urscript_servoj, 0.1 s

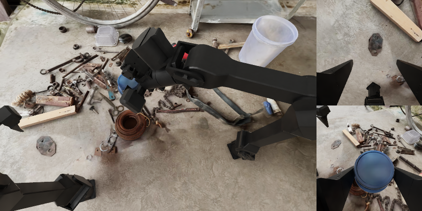R joints 55 91 88 -38 1 0, 260 59 261, 44 60 -66, 81 -58 1, 64. L joints 41 91 84 -85 0 3, 202 487 166, -2 -1 -100, 62 -79 0, 86. Camera -11 38 653, 41 -11 -91, -24 -97 0
servoj([0.9621, 1.5906, 1.5292, -0.6672, 0.0180, 0.0028]) # right
rq_move(65) # right
servoj([0.7147, 1.5912, 1.4700, -1.4757, -0.0002, 0.0528]) # left
rq_move(0) # left

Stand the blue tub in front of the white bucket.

servoj([0.9516, 1.5735, 1.5283, -0.6876, 0.0169, 0.0008]) # right
rq_move(186) # right
